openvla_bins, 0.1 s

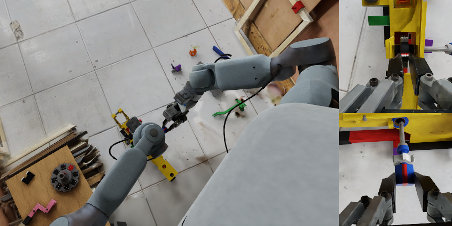R -17 68 1148, -45 65 61, -68 -69 23, 24. L -93 136 1109, -11 20 97, 74 -64 22, 9. Camera 1181, 0 -32 -95

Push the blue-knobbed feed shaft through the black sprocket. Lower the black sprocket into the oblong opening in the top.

127 129 127 128 128 128 0 128 128 128 128 128 128 0
